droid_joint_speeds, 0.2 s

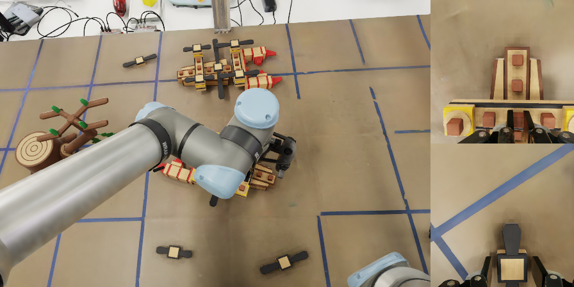R joints 26 -99 153 -144 -89 -32, 237 -544 16, 0 1 -100, -53 -85 -1, 46. L joints -123 -115 -101 -54 90 78, 431 -66 72, 0 0 -100, -94 35 0, 13. Camera 181 -18 786, 41 5 -91, -2 -100 -7

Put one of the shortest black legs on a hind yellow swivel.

[0.00, 0.00, 0.00, 0.00, 0.00, 0.00, 0.48, 0.00, -0.01, 0.02, -0.01, 0.00, 0.00, 1.00]
